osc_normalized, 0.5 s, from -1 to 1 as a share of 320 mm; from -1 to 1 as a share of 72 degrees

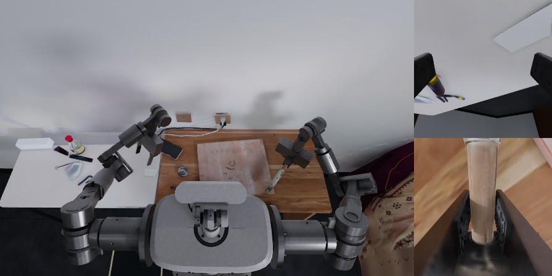R 426 -396 64, 0 -1 -100, 62 78 0, 20. L 452 371 77, -36 35 -87, -70 -71 0, 93. Camera -123 -4 1251, 51 3 -86, 2 -100 -2

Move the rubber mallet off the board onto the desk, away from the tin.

[0.020, -0.252, -0.112, 0.004, -0.001, 0.067, 1.00, 0.000, 0.000, 0.000, 0.000, 0.000, 0.000, -0.99]
